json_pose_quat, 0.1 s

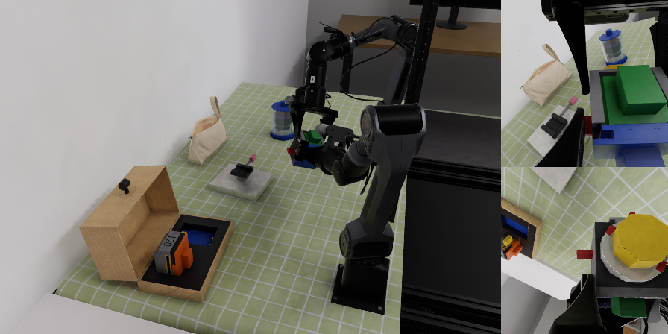R 192 -31 186, -5 59 -81, -82 -48 -31, 68. L 175 6 169, 54 -83 -16, -82 -47 -32, 83. Camera 0 1059 745, 27 -81 -52, -95 -32 0
{"right": {"position": [0.192, -0.031, 0.186], "rotation": [0.265, -0.846, 0.433, 0.163], "gripper": 0.068}, "left": {"position": [0.175, 0.006, 0.169], "rotation": [0.213, 0.599, -0.469, 0.613], "gripper": 0.083}}

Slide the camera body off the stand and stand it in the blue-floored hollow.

{"right": {"position": [0.192, -0.030, 0.188], "rotation": [0.269, -0.845, 0.432, 0.161], "gripper": 0.027}, "left": {"position": [0.177, 0.004, 0.173], "rotation": [0.216, 0.597, -0.465, 0.617], "gripper": 0.084}}
